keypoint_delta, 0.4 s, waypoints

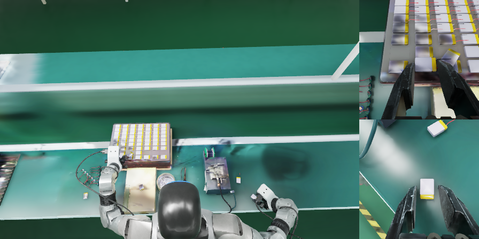R 343 1051 267, -46 77 44, 69 1 72, 28. L -298 950 432, 0 65 76, 100 0 1, 28. Camera 1066, -1 83 56, 100 2 0

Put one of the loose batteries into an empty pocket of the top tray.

R500485499491500492511499512 L500511500490501500511501500
